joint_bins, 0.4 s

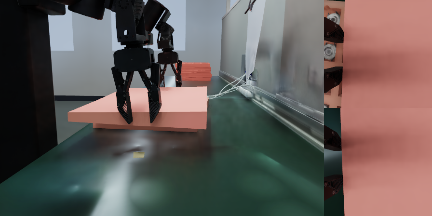R joints 23 -34 29 -120 64 41 68, 203 -225 96, 8 2 -100, 99 -7 8, 47. L joints 14 59 -33 -118 -34 36 -52, 235 307 94, 8 -4 -100, -100 5 -8, 47. Camera 314 -853 239, -10 98 -18, 100 10 0

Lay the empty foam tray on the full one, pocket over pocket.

118 150 149 135 153 143 137 115 141 141 152 146 144 97 136 116
